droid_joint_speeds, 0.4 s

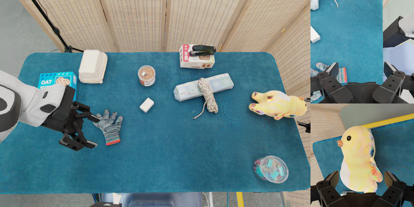R joints -7 20 -29 -123 66 147 -36, 531 -572 141, 49 11 -87, -87 14 -47, 85. L joints -5 -14 18 -146 -33 111 57, 371 207 234, -15 -61 -78, -93 -19 32, 85. Camera 281 9 759, 36 2 -93, 8 -100 0

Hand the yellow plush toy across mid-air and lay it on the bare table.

[-0.08, 0.10, 0.03, 0.11, 0.06, -0.07, -0.05, 0.00, -0.01, 0.05, 0.02, 0.02, -0.05, -0.03, 0.04, 0.00]
